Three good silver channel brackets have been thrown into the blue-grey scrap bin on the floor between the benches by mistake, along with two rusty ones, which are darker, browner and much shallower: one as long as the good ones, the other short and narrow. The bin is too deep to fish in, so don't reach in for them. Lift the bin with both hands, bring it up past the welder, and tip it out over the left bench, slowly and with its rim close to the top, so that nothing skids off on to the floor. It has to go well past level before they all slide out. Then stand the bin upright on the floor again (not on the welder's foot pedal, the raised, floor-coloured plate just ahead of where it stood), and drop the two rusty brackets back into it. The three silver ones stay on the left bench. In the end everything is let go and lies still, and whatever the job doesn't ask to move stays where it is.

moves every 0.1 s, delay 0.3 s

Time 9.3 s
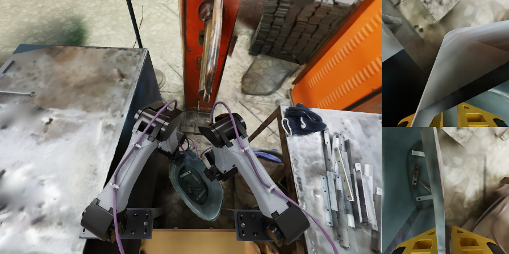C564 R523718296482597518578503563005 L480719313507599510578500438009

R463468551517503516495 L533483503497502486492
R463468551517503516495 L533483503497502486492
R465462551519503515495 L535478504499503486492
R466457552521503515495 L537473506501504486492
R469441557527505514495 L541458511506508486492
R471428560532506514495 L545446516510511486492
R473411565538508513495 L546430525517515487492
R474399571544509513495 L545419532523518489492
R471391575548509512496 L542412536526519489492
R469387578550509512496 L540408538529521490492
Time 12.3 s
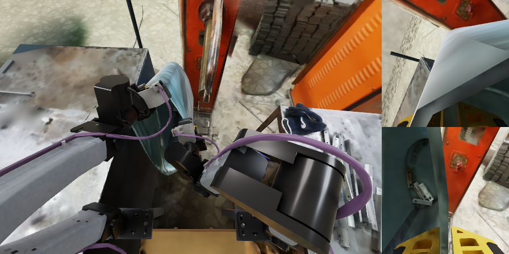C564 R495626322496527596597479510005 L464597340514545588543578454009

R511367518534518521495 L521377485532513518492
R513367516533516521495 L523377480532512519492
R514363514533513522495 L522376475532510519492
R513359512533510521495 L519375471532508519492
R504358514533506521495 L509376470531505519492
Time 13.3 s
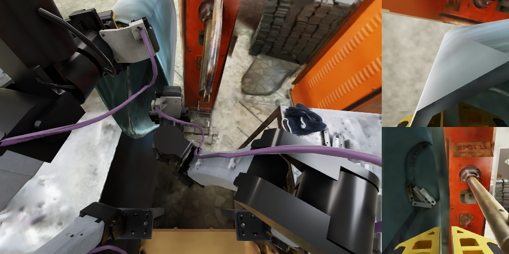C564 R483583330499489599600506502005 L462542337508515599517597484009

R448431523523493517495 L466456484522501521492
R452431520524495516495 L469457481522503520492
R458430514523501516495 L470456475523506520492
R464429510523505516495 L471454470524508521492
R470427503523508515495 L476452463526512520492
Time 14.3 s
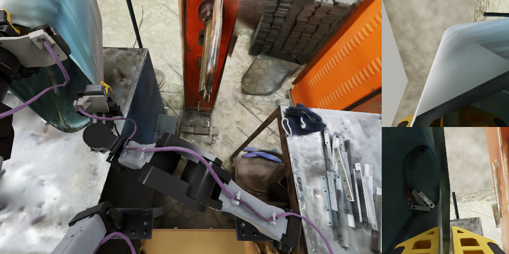C564 R428589333484473595595521521006 L413545332483503599502600497009

R520413500522509513495 L527434461528516519492
R520411499523507512495 L528433461527515519492
R521410499524505511495 L531433463527514519492
R521409499524503510495 L533434466526513519492
R524410502523502510495 L536434470524512520492
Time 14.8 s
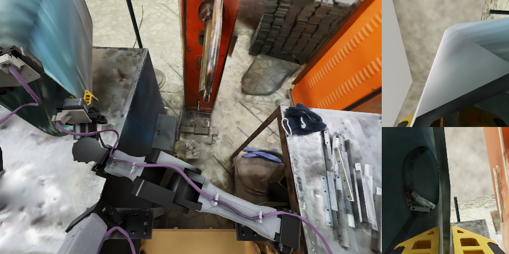C564 R420589328489467594596519519006 L405546324487496599503600505009

R525411503522502511495 L539434473523512521492
R527412504520502512495 L541435476522512522492
R527414504520502512495 L542436477521512522492
R527415505519501513495 L542437478520512523492
R526415505519501513495 L542437479520511523492
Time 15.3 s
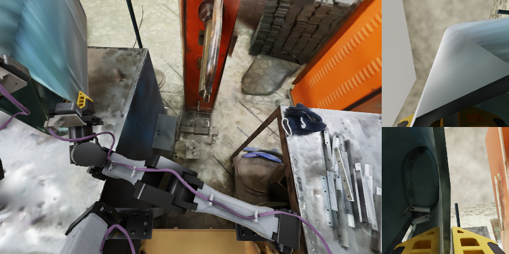C564 R419588326488462592597516519006 L402545320487491599506599510009

R526416505519501513495 L542437479520511523492
R526416505519501513495 L542437479520511523492
R526416505519501513495 L542437479520511523492
R526416505519501513495 L542438479520511523492
R526416505519501513495 L542438479520511523492
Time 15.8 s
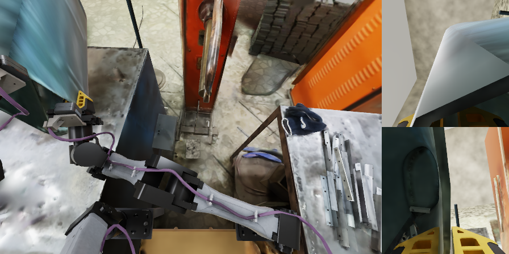C564 R419587326489462592597516518006 L402545320487490599507599511009

R526416505519501513495 L542438479520511523492
R526416505518501513495 L542438479520511523492
R525415503520501512495 L541438477520511523492
R523414502521500511495 L540438474521512522492
R521412499524500510495 L539439470522512521492
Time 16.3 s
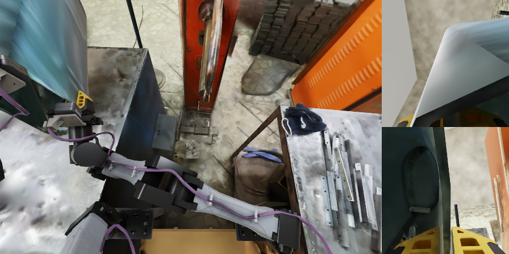C564 R419587326489462592597515518006 L402545320487490599507599511009

R519410497526499509495 L540441468523513521492
R519409495528498509495 L541442468523514520492
R520408494529498508495 L542445469522516520492
R521407494529498508495 L544447472521516520492
R523407494529498509495 L547449475519518521492
R524408495529499510495 L550450479518518522492
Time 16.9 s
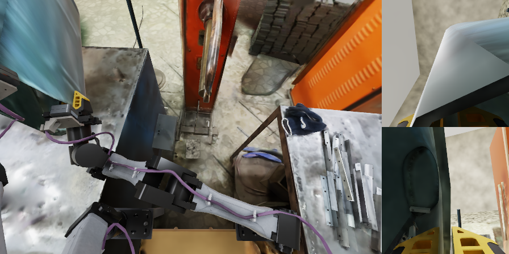C564 R416586325484456588597510522006 L398545315483483597511598518009

R525409495528499511495 L551452482516519522492
R525411495527499511495 L551453485515518523492
R525413494525499511495 L550455487513518523492
R524415494524498511495 L549458488513517523492
R524416494524498511495 L548458488512517523492
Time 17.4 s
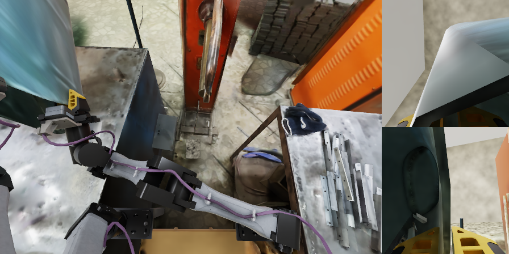C564 R416583324481450584597505524006 L396543311482476595514595526009

R523416493524498511495 L547459488512516523492
R523416493524498511495 L547459488512516523492
R524416493524498512495 L547460488512516523492
R524416493524498512495 L547460488512516523492
R524416492524498512495 L547460488511515523492
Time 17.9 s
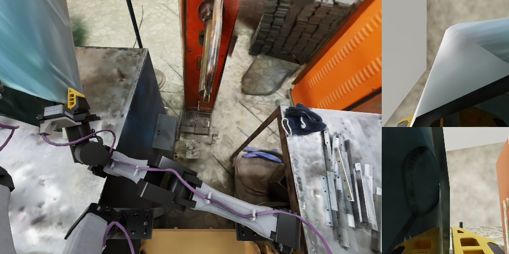C564 R416582324481448583597502524006 L395543310482474595516594529009

R524416492524498512495 L547460489511515523492
R525416492524498512495 L547460489511515523492
R525417492524498512495 L546461488511515523492
R525417491524498512495 L546461488511514523492
R525418491523499512495 L545462488511514522492
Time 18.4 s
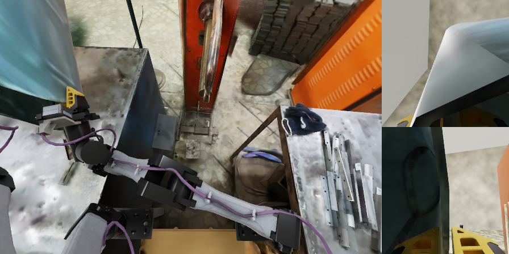C564 R415581325479446582597500525006 L394543309481472594517594531009

R525418491523499512495 L545462488511513522492
R526418492523499512495 L545462488511513522492
R526419492523499512495 L545462488511513522492
R526420492523499512495 L544463488511513522492
R526420492523499512495 L544463489511512522492
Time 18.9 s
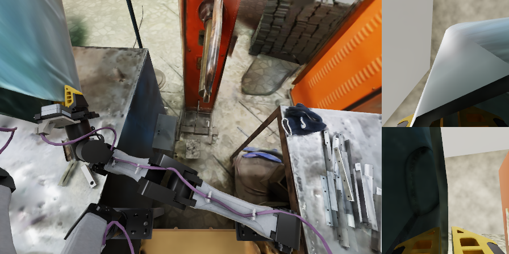C564 R415580324479444580597499525005 L394542308481469593517593534009

R526420492523499512495 L544463489511512522492
R526420492523499512495 L544463488511511522492
R526420492523499512495 L543463488511511522492
R526420491523499511495 L543463488511511522492
R526420491523499511495 L542463488511510522492
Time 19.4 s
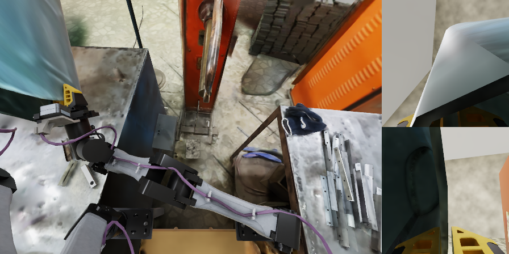C564 R415578325478442578597498525005 L394541307481467593518592536009

R527420492523499511495 L541463488511510521492
R527420492523499511495 L541462487512510521492
R528419491523499511495 L541462487512510521492
R528418491523499511495 L541462487512510521492
R529418491523499511495 L542461487512510522492
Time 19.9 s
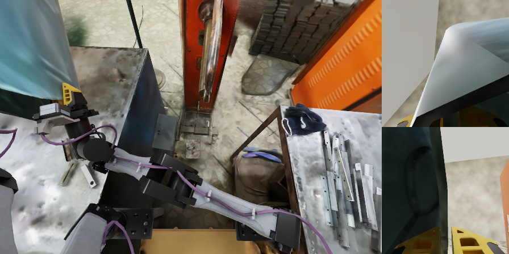C564 R415578325477440577597497526005 L394541306481465592518591538009

R529418491523500512495 L543461487512510522492
R530416491523500512495 L543460487512510522492
R531414490523500512495 L543459486512509522492
R531413490524500512495 L543459486513509522492
R532411489525500512495 L543459485514509521492
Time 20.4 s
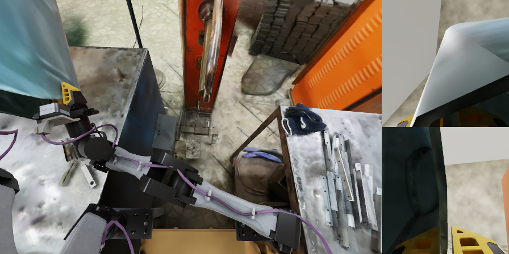C564 R415577325476439575596495526005 L393541306480464591518590540009

R533408489526500512495 L543458483515509521492
R534405488527500512495 L544457482516509522492
R535403487528500512495 L545456482516508522492
R536402486528500513495 L546455482517508522492
R537400485528500513495 L548453481517508523492
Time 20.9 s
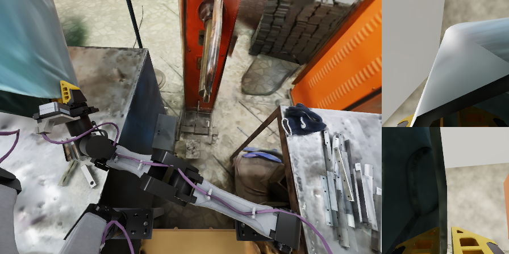C564 R415576325474436573596493528005 L393540305479461590519588543009

R538397484529501513495 L550452480518508523492
R539396484529501513496 L552450480518508524492
R539394483529501513496 L554449479519508524492
R539395483528501514496 L555448480518509525492
R540395482527502514496 L556447480518509526492
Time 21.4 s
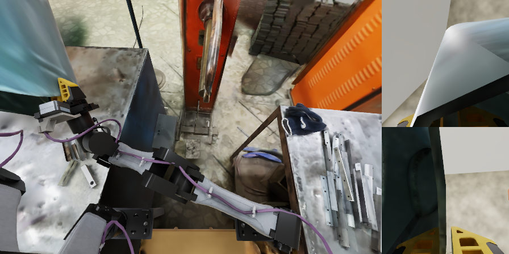C564 R414574326471433568595489530005 L393540303477457587519586548009

R540396482525502515496 L556447481517509526492
R540399481524502515496 L557448482516509527492
R540399481524502516496 L557448482516509527492
R540399481524502516496 L557448482516509527492
R540399481523503516496 L557448482516509527492
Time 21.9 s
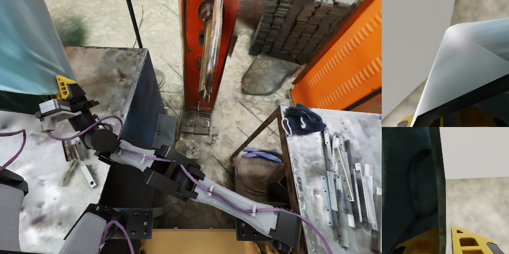C564 R414573326469430565594486531005 L392540302475455586520584550009

R540399481523503516496 L557448482516509527492
R540400480523502516496 L557449481516509527492
R539400480523502516496 L557449481516509527492
R538404482518504516496 L554447486511510529492
R537408483513505517496 L552445491506511530492
R533415482505504519496 L555445498500513533492
R528422482498503520496 L558445503494515536492
R528428487492502522496 L569445509491516539492
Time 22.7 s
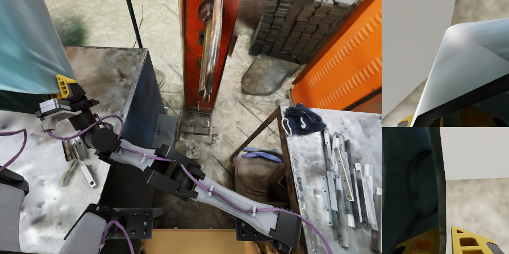C564 R415573326469430565594486531005 L392540303475455586520584550009

R529433495489502524496 L579446513490517542492
R535435508488501526496 L583450525490516541492
R540436519488501526496 L583455535490516538491
R552432531490499521496 L584462543491513531491
R562428538493497518496 L584467547492511525491
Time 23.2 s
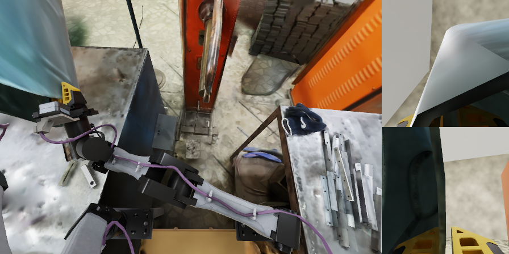C564 R417578325481446582597504525005 L397538312486475596513596526009

R572418536500494513496 L589463539496508520491
R577407531505491510496 L593456530500507517491
R582400520509492507496 L593449511504507512491
R583395511511493504496 L589444499507507508491
R586397501512498502496 L585445488508510505491
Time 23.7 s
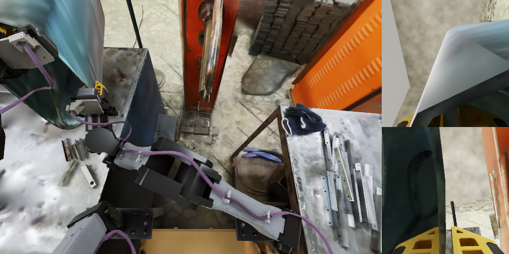C564 R436587336488471595596520518005 L421543336491504600504600497009

R590403494511504500496 L583450483508513502491
R591412486512509498496 L581468480506517500491
R591421481512513497496 L579485478504520498491
R581444482509515495496 L574507484503524495491
R572462484507515495496 L569525490502527493491
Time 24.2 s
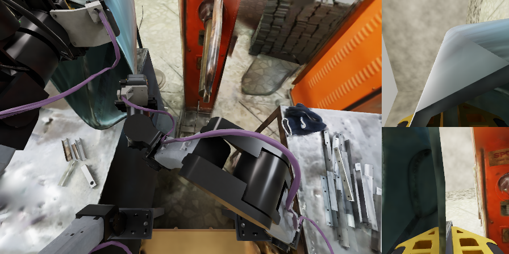C564 R467582335487481597598514516005 L448539339493512599510599489009

R548494492501512493496 L551542497499524493491
R529516499496509492495 L537548502498521495491
R517517503495507494496 L530548504498519495491
R512520505494505495496 L527549505498519495491
R513522504493504495496 L531550503498518494491
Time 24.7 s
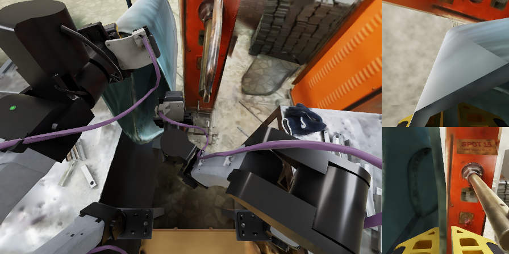C564 R489597328496497600600494504005 L462560339508525597528592474009

R515522504493504495495 L535547503499519493491
R520519505494504496496 L544547500499519493491
R523517506496505497496 L551547498499520493491
R526514507496504498496 L556548496498518494491
R528512509497504500495 L559548496497517495491
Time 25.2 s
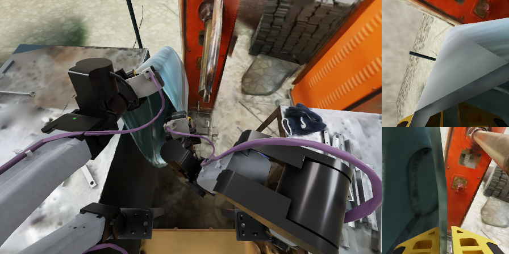C564 R493623322494523597597478512005 L461596340511547588545577454009

R527509511498503501496 L562548493496517494491
R524508513499502503495 L563550490495516494491
R519503516502501506496 L566545494496515493491
R514498520504499509496 L569541499496515492491
R510500522504497508496 L567543499495513491491
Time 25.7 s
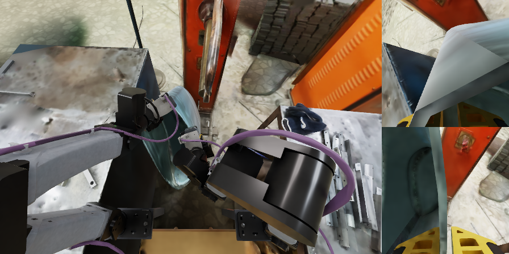C564 R506646314494549587592470524005 L469628336514566574556556439009

R506501525505495508496 L565545499494511491491
R498504529505492509496 L562549496492510490491
R491507533506489510496 L559553492490508489491
R482511538507487512496 L553558486487507489491
R473515544508485514496 L549562480484506489492
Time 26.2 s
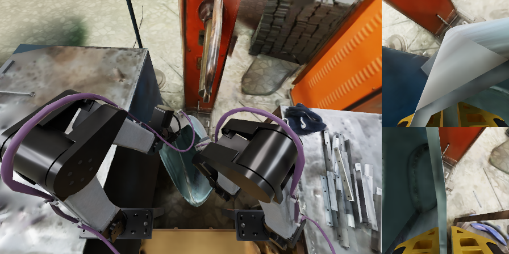C564 R521667306495573568589472537005 L482658330517582554563534430009

R467523543505483516496 L540563478483505490492
R462503547512486516496 L537538486490507490492
R460482550518489516496 L536513492496509490492
R459466552523492517496 L537495498500512489492
R460462555525493516496 L538490502502513489492
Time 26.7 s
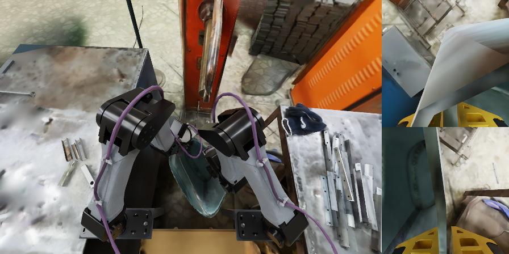C564 R527690301491589545584482552005 L487688322514593533571514431009

R460462556525494516496 L538490502502513489492
R460462555525494516496 L538490502502513489492
R460462554525494516496 L537491501502513489492
R460462552524495516496 L536491499501513489492
R460462552524495516496 L535492498501513489492
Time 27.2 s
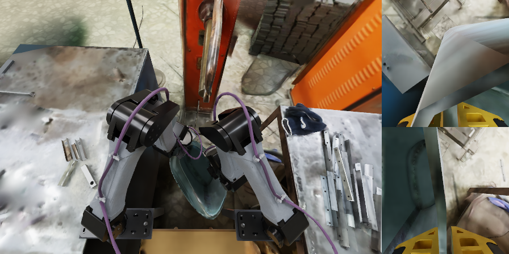C564 R528691301491589544583483553005 L487689321513594533571514431009

R460462552524495516496 L535492498501513489492
R462469550522494516496 L534498496499512489492
R463476547520493515496 L532505495498511490492
R465496542513490514496 L527523490493507491492
R466514536507488514496 L520541484488503493492
R465531529500484514496 L508556477483498495492
R464541522495481514496 L497563473479494497492
R460546519492480515496 L488565472477492499492
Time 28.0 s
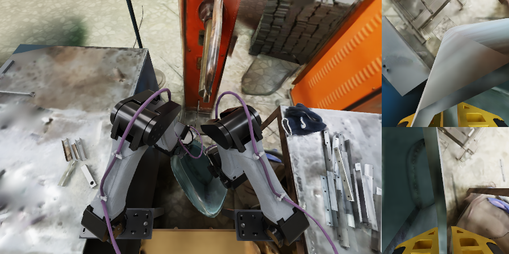C564 R529696302491591541583484554005 L487694322513594531572513432009

R459549517490480516496 L481565472477491501492
R463544510489483515496 L479555474479491502492
R469539502488486513496 L479547475481491502492
R473528497489489512496 L483534475484493501492
R477521494490491511496 L486527476485494501492
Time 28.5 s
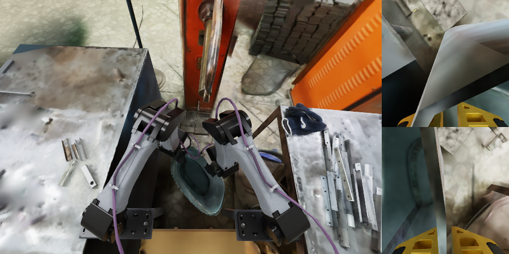C564 R524721304483596521574499567005 L480720318505599514581505442009

R481516492491493510496 L488521478487495501492
R483514491491494509496 L490518480488495500492
R485512491492495508496 L491516482490495500492
R487511492493495508496 L491515483491495500492
R489510492493496507496 L492513485492496500492
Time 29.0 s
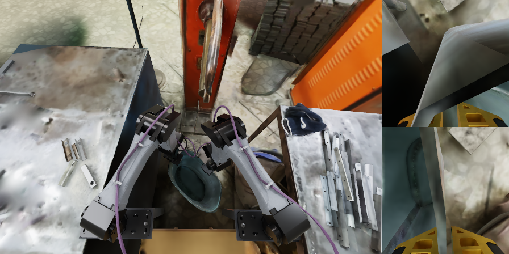C564 R519732304478597511569508572005 L475731315500600506585503448009

R490510491493497507496 L492513486492496500492
R490513489493498506496 L492515485493496500492
R491515487494498506496 L492517485494497500492
R492515485494499506496 L492517484494497500492
R493516483494499506496 L493517483495497500492
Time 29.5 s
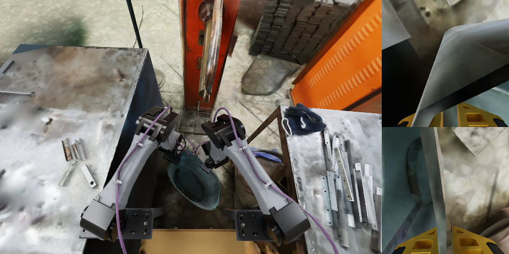C564 R518735307477597507566510575005 L473733316499600503587502451009

R493515482495499506496 L493516480494498500492
R493514480495500506496 L493515479495498500492
R493513479495500506496 L494514478495498500492
R493513479496500506496 L494514478495498500492
R494513479495500506496 L493514478495498500492
